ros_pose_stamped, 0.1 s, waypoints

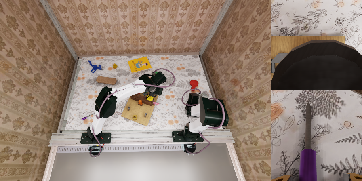R 253 -438 13, 53 -63 -57, -76 -65 2, 43. L 308 -93 131, 42 -20 -88, -38 -92 3, 80. Camera -169 16 958, 49 2 -87, -1 -100 -3
right_pose: {position: {x: 0.2531, y: -0.4384, z: 0.0126}, orientation: {x: 0.808, y: -0.365, z: 0.417, w: 0.200}}
right_gripper: {position: 0.0426}
left_pose: {position: {x: 0.3076, y: -0.0927, z: 0.1309}, orientation: {x: 0.952, y: -0.185, z: 0.234, w: 0.060}}
left_gripper: {position: 0.0798}

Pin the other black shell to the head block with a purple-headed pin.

right_pose: {position: {x: 0.2684, y: -0.4435, z: 0.0154}, orientation: {x: 0.803, y: -0.365, z: 0.430, w: 0.194}}
right_gripper: {position: 0.0424}
left_pose: {position: {x: 0.3089, y: -0.0906, z: 0.1323}, orientation: {x: 0.950, y: -0.181, z: 0.247, w: 0.055}}
left_gripper: {position: 0.0390}
